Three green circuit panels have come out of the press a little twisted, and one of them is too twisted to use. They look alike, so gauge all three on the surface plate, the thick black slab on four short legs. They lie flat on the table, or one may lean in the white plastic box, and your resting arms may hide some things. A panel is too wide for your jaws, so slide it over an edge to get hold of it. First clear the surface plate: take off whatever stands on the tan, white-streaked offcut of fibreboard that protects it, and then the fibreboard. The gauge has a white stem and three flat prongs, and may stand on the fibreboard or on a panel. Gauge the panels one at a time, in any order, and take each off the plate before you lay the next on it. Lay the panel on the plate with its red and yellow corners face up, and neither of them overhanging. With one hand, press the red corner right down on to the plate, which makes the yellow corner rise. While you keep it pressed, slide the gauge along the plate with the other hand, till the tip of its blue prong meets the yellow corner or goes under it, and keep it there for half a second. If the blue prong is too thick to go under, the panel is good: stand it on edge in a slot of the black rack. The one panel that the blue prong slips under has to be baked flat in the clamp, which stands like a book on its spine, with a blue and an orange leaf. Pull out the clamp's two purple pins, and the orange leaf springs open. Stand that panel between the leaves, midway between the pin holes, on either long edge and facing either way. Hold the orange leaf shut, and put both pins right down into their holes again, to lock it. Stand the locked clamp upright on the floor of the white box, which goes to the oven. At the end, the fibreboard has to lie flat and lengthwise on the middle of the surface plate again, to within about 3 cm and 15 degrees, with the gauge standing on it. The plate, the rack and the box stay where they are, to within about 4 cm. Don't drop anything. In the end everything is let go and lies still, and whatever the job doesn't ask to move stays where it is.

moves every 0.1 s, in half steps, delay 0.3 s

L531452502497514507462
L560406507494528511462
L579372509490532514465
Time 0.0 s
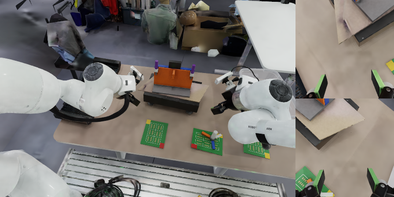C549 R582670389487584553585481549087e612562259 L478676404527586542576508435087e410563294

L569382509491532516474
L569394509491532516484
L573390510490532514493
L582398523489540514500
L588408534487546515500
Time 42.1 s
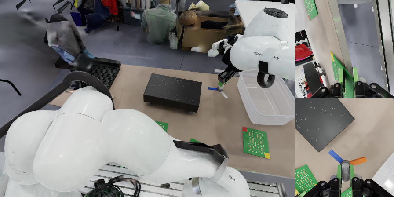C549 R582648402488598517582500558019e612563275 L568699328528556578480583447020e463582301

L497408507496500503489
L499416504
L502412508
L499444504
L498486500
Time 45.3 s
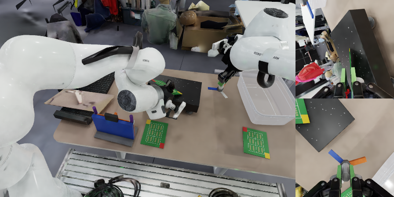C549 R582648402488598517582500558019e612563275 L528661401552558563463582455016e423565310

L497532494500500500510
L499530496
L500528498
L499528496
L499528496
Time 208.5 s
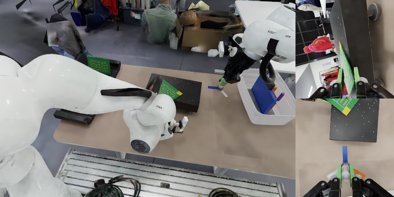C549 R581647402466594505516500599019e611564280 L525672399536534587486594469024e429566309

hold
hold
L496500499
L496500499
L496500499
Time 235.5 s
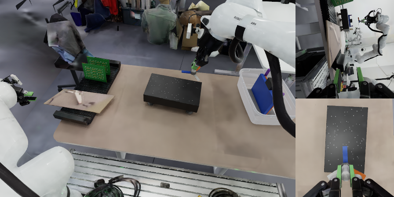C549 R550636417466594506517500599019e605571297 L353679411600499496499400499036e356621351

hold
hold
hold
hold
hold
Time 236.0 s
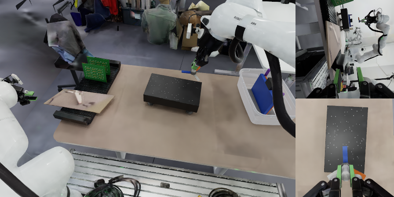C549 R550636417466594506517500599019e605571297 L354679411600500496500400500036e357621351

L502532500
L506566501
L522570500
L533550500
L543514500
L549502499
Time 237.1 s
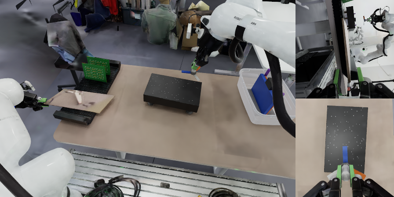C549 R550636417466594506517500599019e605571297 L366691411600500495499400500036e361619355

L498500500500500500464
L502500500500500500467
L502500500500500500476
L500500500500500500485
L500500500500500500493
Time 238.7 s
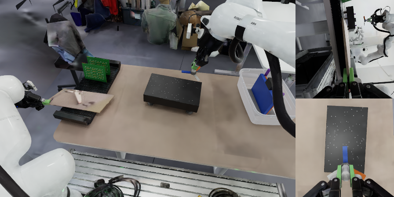C549 R550636417466594506517500599019e605571297 L369689411600500495500400499006e363616355

L502492500
L502504500
hold
L500496502
hold
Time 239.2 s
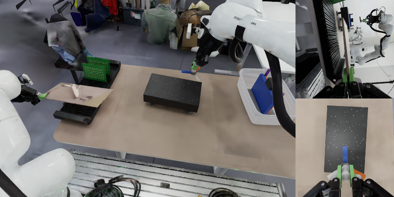C549 R550636417466594506517500599019e605571297 L369679410600500495500400500006e365608352

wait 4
L541464490500500508494
L580428481501502516494
L608406471503502524494
L604412470505502524494
L594426472504500520494
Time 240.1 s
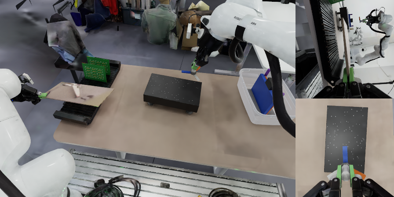C549 R550636417466594506517500599019e605571297 L373675410600502495502400500006e369604350

L595424474502502520494
L601424477502502520494
L603428476503502518494
L611442483503500514494
L616452490500502512494
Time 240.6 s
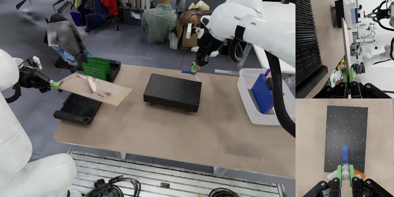C549 R550636417466594506517500599019e605571297 L399651403597522493522402496006e391574330

L625470505499502506494
L629484512
L627510523499500496494
L625524527498500492494
L619542534497500486494
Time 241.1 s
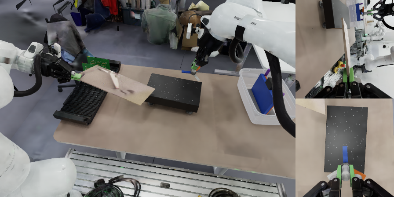C549 R550636417466594506517500599019e605571297 L430637401595531491530405494006e404565309

L614552541497500484494
L608560544497500482494
L606560545498500480494
L607562547498500480494
L607564547498500480494
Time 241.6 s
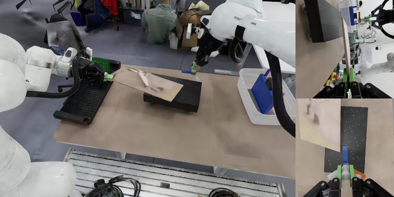C549 R550636417466594506517500599019e605571297 L462645408597520489520402497006e408566317

L598564542499502482494
L587566538497502484494
L545568524498500492494
L516564511
L494542501
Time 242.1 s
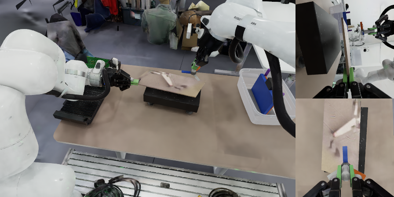C549 R550636417466594506517500599019e605571297 L489662418599502488502400500006e414576340

L498524500e489514516
L502510500
L500506502
L498504500500500500529
L500504500500502500530
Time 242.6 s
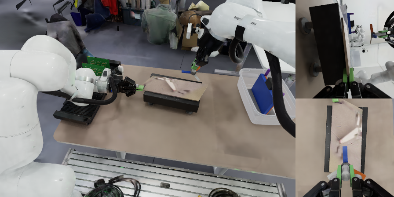C549 R550636417466594506517500599019e605571297 L493674420599500489500400501006e415584350

L500502500500502500528
L500502500502500502519
L500502500500500500511
hold
hold
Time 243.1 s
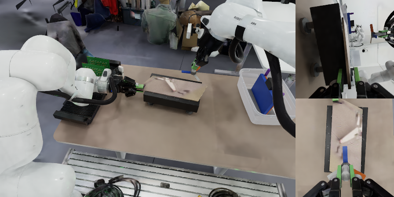C549 R550636417466594506517500599019e605571297 L493674420599499488500400500029e415584350

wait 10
R481544508 L460496504
R460586516 L418492508
R449614522 L405448492
R457602522 L429406469
R482570512 L458378453
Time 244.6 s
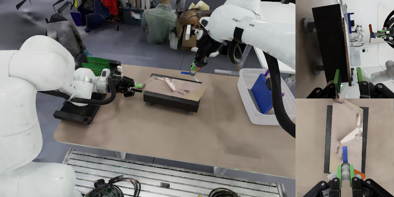C549 R548641417466594506517500599019e605571298 L489674421599500488500400500036e413583349

R495556505 L456378451
R500538502 L470432471
R500524502 L492484489
R498508502 L511512502
L505504503
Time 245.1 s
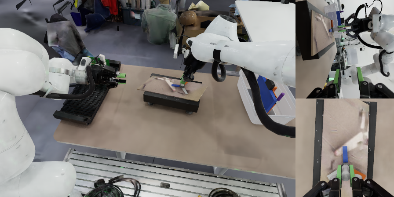C549 R541663421466594506517500598019e602576306 L472649413599500488500400500036e408572333

R498504500500500500531 L498494502
R498504500500500500531
R498504500500500500531
R498500502500500500522
R500498500500500500513
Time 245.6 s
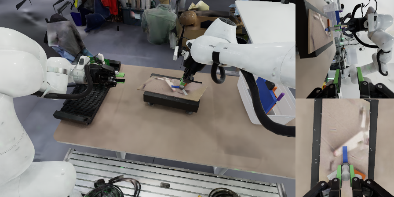C549 R541665421466594506517500598023e602576306 L472649413599499488499400500036e408571331

hold
hold
hold
hold
hold
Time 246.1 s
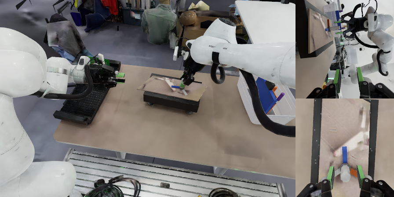C549 R541665421466594506517500598050e602576305 L472649413599499488499400500036e408571331

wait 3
R504454499
R506406499
R524382477
R539402458
R554430443
R557434436
R537462458
R510492486
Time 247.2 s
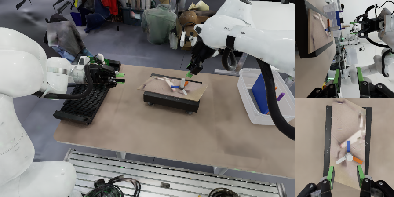C549 R547643415466594506517500598050e604571297 L472649413599499488499400500036e408571331

R491514508
R498508509
R502494502
hold
hold
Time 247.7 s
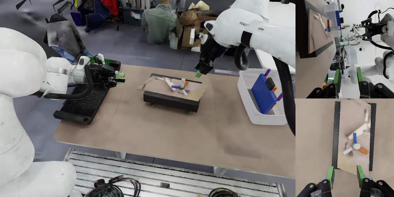C549 R552637408466594506517500599050e607567289 L472649413599499488499400500036e408571331

hold
hold
hold
hold
hold
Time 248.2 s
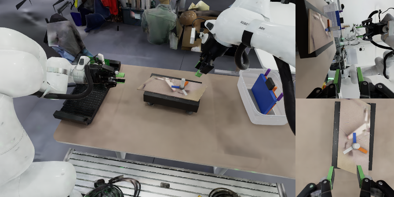C549 R552636408466594506517500599050e607567288 L472649413599499488499400500036e408571331

hold
hold
hold
hold
hold
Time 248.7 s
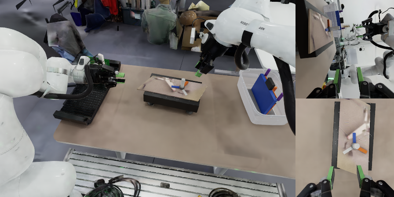C549 R552636409466594506517500598050e607567289 L472649413599499488499400500036e408571331

hold
hold
hold
hold
hold
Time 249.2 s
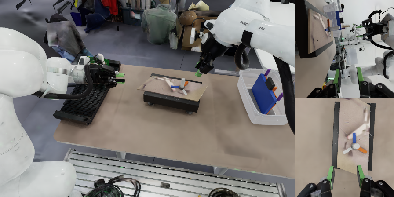C549 R552636409466594506517500598050e607567289 L472649413599499488499400500036e408571331

done
